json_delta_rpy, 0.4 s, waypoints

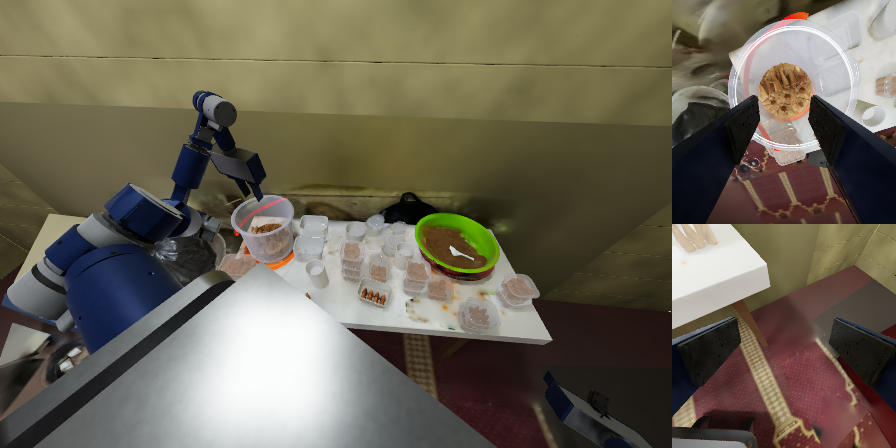R 569 -379 24, 72 3 -69, 3 -100 -2, 86. L 410 640 287, 15 3 -99, 22 -98 0, 47. Base. Head 38 45. Camera 103 37 768, 55 44 -71, 62 -79 -1

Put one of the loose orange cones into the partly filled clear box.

{"right": {"position": {"x": -0.1, "y": -0.1, "z": -0.5}, "rotation": {"roll": -0.1, "pitch": 0.2, "yaw": 0.0}}, "left": {"position": {"x": -1.4, "y": -8.4, "z": -74.5}, "rotation": {"roll": 1.1, "pitch": 7.1, "yaw": 12.0}, "grip": 0.37}, "head": {"pan": -0.1, "tilt": 0.0}}
